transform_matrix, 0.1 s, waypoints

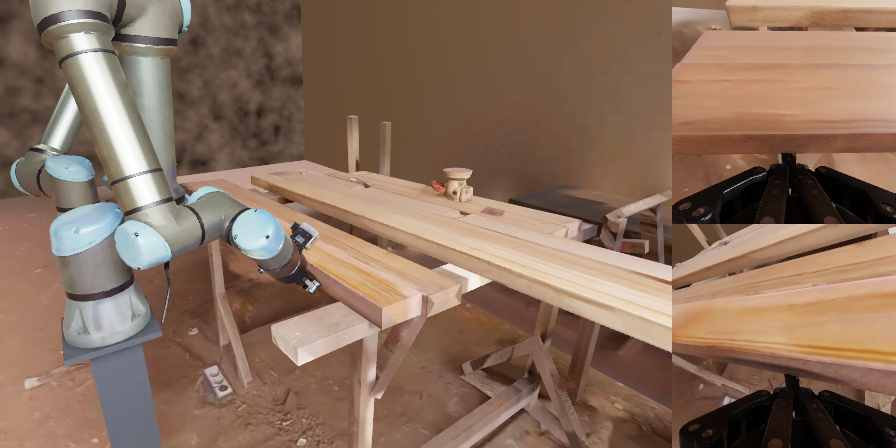R 392 -388 14, 56 47 -68, 32 -88 -35, 1. L 391 601 -35, 65 -4 -76, 0 -100 5, 1. Camera -16 -1124 463, 52 78 -34, 83 -56 0
right matrix: 0.765 0.321 0.558 0.392 0.026 -0.881 0.472 -0.388 0.643 -0.346 -0.683 0.014; gripper: 0.001
left matrix: 0.762 -0.004 0.648 0.391 0.027 -0.999 -0.037 0.601 0.648 0.045 -0.761 -0.035; gripper: 0.001

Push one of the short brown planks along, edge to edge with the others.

right matrix: 0.757 0.316 0.571 0.404 0.024 -0.888 0.459 -0.390 0.652 -0.334 -0.680 0.016
left matrix: 0.757 -0.005 0.654 0.401 0.024 -0.999 -0.036 0.600 0.653 0.043 -0.756 -0.033; gripper: 0.000
